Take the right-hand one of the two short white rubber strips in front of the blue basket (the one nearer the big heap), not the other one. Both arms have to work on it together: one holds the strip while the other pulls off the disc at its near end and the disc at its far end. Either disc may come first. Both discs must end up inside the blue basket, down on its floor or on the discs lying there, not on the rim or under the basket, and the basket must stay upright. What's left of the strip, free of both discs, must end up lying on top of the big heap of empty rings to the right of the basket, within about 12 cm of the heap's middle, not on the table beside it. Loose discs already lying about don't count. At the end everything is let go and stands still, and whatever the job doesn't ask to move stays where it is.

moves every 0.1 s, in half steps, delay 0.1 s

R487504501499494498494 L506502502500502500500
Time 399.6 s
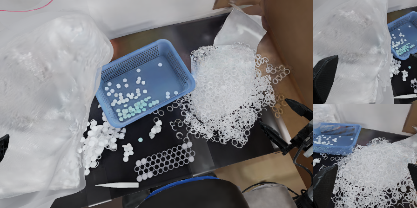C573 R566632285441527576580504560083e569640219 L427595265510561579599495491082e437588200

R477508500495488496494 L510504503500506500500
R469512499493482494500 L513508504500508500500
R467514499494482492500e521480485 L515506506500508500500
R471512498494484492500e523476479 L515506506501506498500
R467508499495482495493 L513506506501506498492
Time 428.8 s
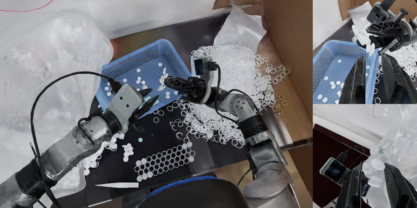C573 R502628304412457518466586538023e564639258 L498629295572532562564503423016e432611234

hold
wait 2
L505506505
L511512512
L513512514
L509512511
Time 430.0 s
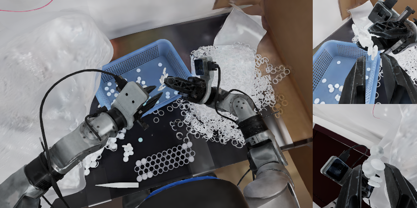C573 R502628304412457518466586538023e564639258 L500631298572532562565503424016e433613237

hold
L502500501501500502484
L502500501502500501484
L500500500500500500495
hold
hold
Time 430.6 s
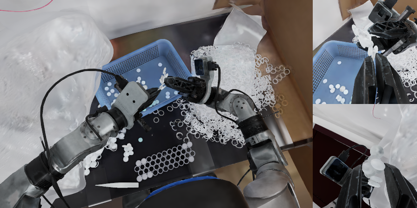C573 R502628304412457518466586538023e564639258 L500631298571532562565504424001e433613237

hold
L497502495
L497504489
L494506484
L494506484
L496502484
L498500485
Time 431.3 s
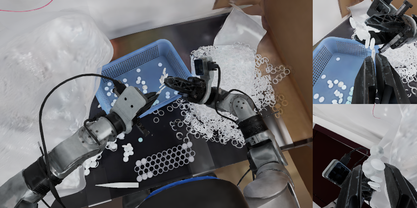C573 R502628304412457518466586538023e564639258 L499632295571533562565503424001e432613235

L498502485
L497500489
L500498494
hold
hold
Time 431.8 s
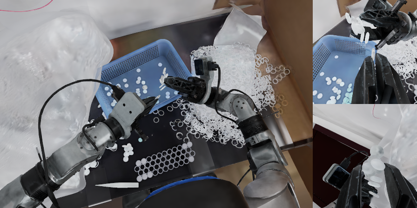C573 R502628304412457518466586538023e565639258 L499633293571532562565503424001e432612232

hold
R512504503501502490490 L498502506498498501500
R522508504504504478490 L495508509491496502500
R529510506506506473490 L494512513487494502500
R531510507506506473490 L492516514484492504500
R531510507505508474490 L494516515484492504500
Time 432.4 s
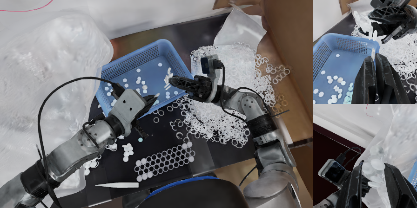C573 R505629305408466519476588541023e568637258 L498633294570534563566502425001e432612233

R533510509504508472490e520492489 L492518514482492503500
R533508507504508472490e517494490 L492518512482492503500
R537510510506510471490 L492518512482492503500
R535516508507510469490 L492518512482494503500
R535516510506508471490 L492518514482494503500
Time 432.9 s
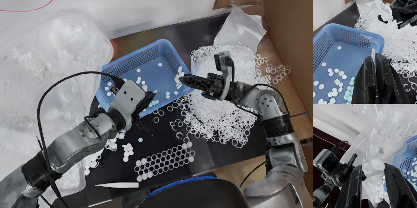C573 R512631306404487523499589546023e573634256 L497636297565543562570496429001e433611237

R535514510506508471490 L492516514485492502500
R537516510504510470490 L494516513485492502500
R537516510505510468490 L492516512484492504500
R537514510507510469490 L494516515484494504500
R537512510506510471490 L494518515482492503500
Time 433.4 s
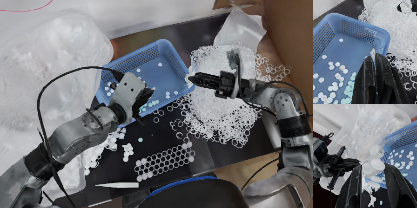C573 R519634308404507528521584550023e578629255 L496639300561551560574490433001e435611241

R538514511506510471490 L494520515482492503500
R540514512506510471490 L492518514484492504500
R540514512507510469490e512486495 L492516514485494502500
R540514512507510469490e510488495 L494518515485492502500
R542516514507512469490 L496522515485492502500
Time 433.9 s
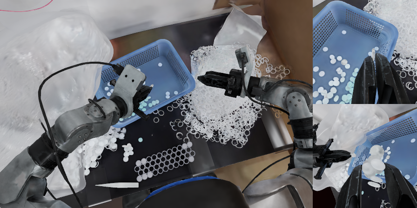C573 R525637309408524532538575553023e582625254 L495642303557558558577485438001e436611245

R544516513505512468490 L498522516484492504500
R542516514507512469490 L495524517484494504500
R542516512507512469490 L495522519484494504500
R542516512507512469490 L493524517484492504500e519514520
R540514512507510469490 L499524516487494502500e520518518
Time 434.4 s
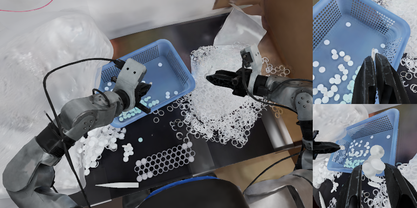C573 R533640311419543540558561554023e584621253 L494648307552567553581481445001e440611250

R538514513506510471490 L501522519491494502500
R538516513506510473490 L494522521493494504500
R536514512505510476490 L499524516493496502500
R537514510505510476490 L500526515491496502500
R537516510505512474490 L499526516491496502500
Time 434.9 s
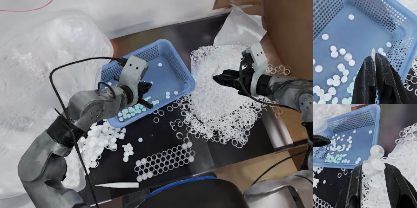C573 R538643312429555544570546554023e586619252 L494655310550571550583477450001e444615253

R537518510507512475490 L499526518491494504500
R534516512507510475490 L499522518493496504500
R534514512507510477490 L500522515493496502500
R532514513506510479490 L501520513495498503500e518510511
R528516510505508481490 L503516511496498501500
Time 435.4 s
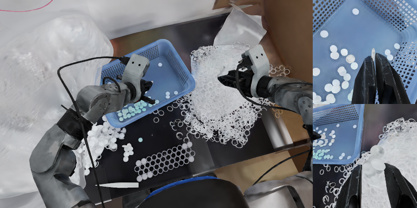C573 R543646313441564550579532552023e587618252 L495661313547575547585475454001e448616256

R528516510503508482490 L504514509
R527514508503508482490 L501512511496498501500
R527514508502508484490 L502512509
R523510507504506487490 L502510509
R525512507504508487490 L502506509498500501500
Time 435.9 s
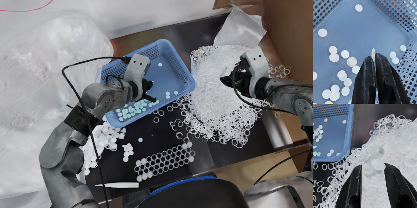C573 R545649314448568552583523551023e587618252 L495665314546577545586474456001e451618258

R523510507503508488490 L504506507
R523508509503508488490 L504504507
R521508508503506490490 L504504507499500502500
R521510506503506488490 L504504507
R521508508503506488490 L504502507498500501500
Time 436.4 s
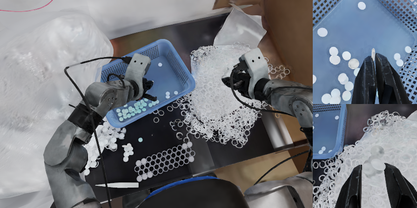C573 R547651314454570554585517550023e587618251 L495667315545578544587474458001e453618259

R521508508503506488490 L504502507
R521510506503508490490 L502504507
R521508508503508490490 L500506506499500502500
R521508508503506490490 L504504507
R521508508503506488490 L504504507498500501500
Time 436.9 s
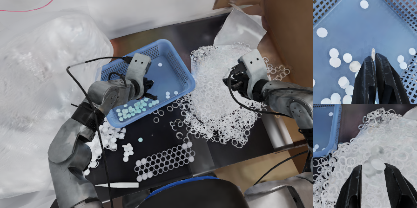C573 R548652314458572556586512549023e587618251 L495669316544579543587473459001e455619260

R521508508503506488490 L504504507
R519504507503506490490 L501502504
R517502507502506494490
R515500506501506496490 L503496503
R515500504 L501496502
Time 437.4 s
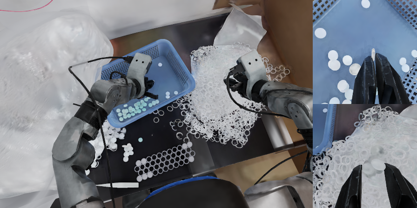C573 R549653315462573557587508549023e587618251 L496671317544579542587473460001e457619261

R513500504 L501496502
R513500504 L504494501
R513500504 L502496501
R510500503 L502498501
R506500502
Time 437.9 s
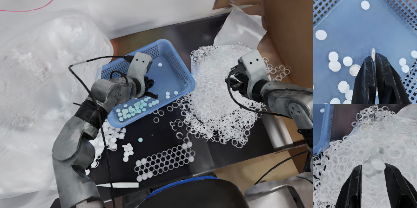C573 R550653315463573557588507548023e587618251 L496670317544579542587474459001e457618261

R504500501
hold
hold
hold
R500500500500500500517 L500500500500500500520
R500500500500500500517 L500500500500500500520
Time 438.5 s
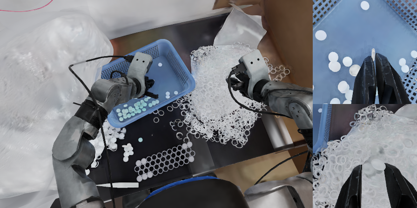C573 R551653315464573558588507547024e587618251 L496670317544579542587474459004e457618261

R500500500500500500514 L500500500500500500514
hold
hold
hold
hold
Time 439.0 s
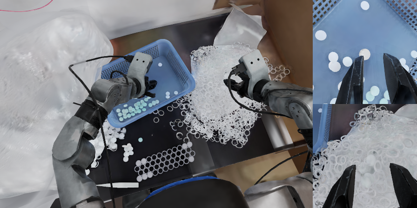C573 R551653315464573558588507547039e587618251 L496670317544579542587474459020e457618261

R502490499 L498488499
R504480495 L499476498
R502472492 L497468495
R497470489 L502464494
R499470489 L499464496
R499474489 L499468496
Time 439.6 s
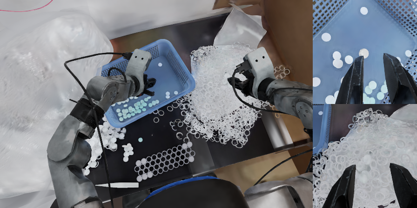C573 R553649315465573558589505546039e588616251 L495666317543580543588475459020e455616261

R496472491 L499468496
R496472491 L499466496
R499472489 L500464494
R499472487 L498464493
R499472487 L500464494
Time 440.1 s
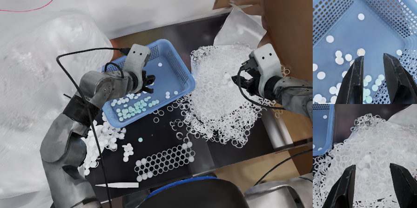C573 R553643313465573558588505546039e589612250 L494658316543580543588475459020e453613261

R499474489 L499466496
R498482493 L501478496
R497494495 L499490498e500508500
R497500497 L501496498e502510499
R497500497 L498496501
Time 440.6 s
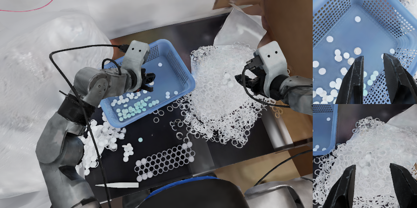C573 R554639312465573558588505547039e589610250 L495653316544579542587474459020e453611261

R497500497 L498498501
R497500497
hold
hold
hold
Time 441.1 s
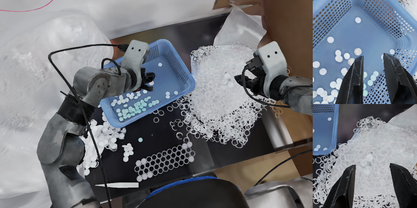C573 R553639312464573558588506547039e589610250 L494653316544579542587474459020e453611261

hold
hold
hold
hold
hold
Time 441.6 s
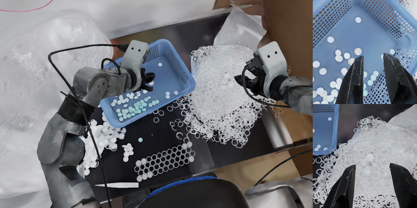C573 R553639312464573558588506547039e589610250 L494653316544579542587474459020e453612261

hold
hold
hold
hold
hold
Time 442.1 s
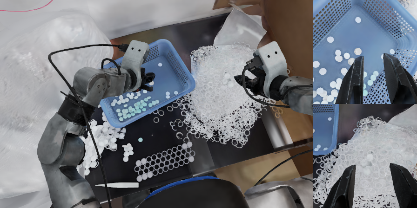C573 R553639312464573558588506547039e589610250 L494653316544579542587474459020e453612261

hold
hold
hold
hold
hold
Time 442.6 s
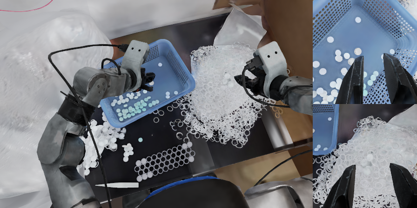C573 R553639312464573558588506547039e589610250 L494653316544579542587474459020e453612261

done
